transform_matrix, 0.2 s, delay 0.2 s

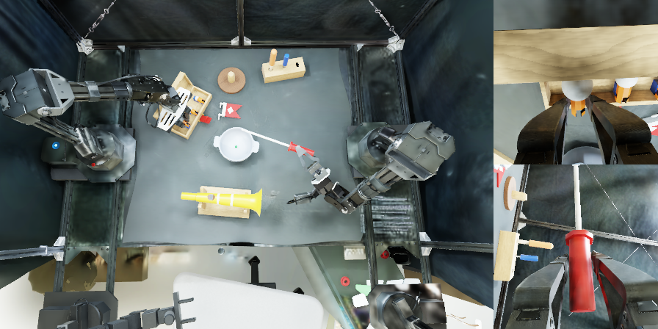R -29 -175 166, 74 66 11, -25 13 96, 21. L 104 197 44, -5 -9 -100, 89 -47 0, 15. Camera -266 -8 1058, 21 -1 -98, -1 -100 1
right matrix: -0.619 -0.249 0.744 -0.029 0.741 0.128 0.659 -0.175 -0.260 0.960 0.105 0.166; gripper: 0.021
left matrix: 0.462 0.885 -0.050 0.104 0.881 -0.465 -0.086 0.197 -0.100 -0.004 -0.995 0.044; gripper: 0.015

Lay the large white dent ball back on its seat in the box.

right matrix: -0.619 -0.249 0.745 -0.029 0.741 0.129 0.659 -0.175 -0.260 0.960 0.104 0.166; gripper: 0.000
left matrix: 0.462 0.885 -0.049 0.104 0.881 -0.465 -0.089 0.197 -0.101 -0.002 -0.995 0.030; gripper: 0.000
